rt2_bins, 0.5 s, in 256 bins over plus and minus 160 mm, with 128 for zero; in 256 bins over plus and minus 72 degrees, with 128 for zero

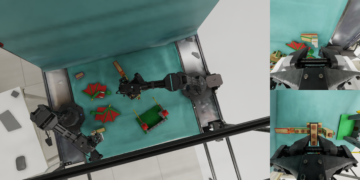R 82 -5 163, 8 -24 -97, -95 -32 0, 31. L -166 322 114, 26 2 -97, -8 100 0, 49. Camera -94 22 1495, 12 -4 -99, -24 -97 1

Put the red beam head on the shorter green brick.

0 128 126 120 128 128 128 255 128 128 128 128 128 128 63
